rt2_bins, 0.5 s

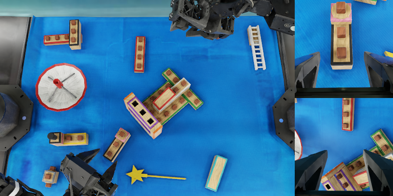R 180 -73 229, 20 48 -85, -1 -87 -50, 44. L -117 126 61, 69 -44 -58, -54 -84 1, 55. Camera -174 -5 791, 30 2 -95, 2 -100 -2

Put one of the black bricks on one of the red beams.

0 128 128 129 128 128 128 94 131 126 126 128 128 129 52
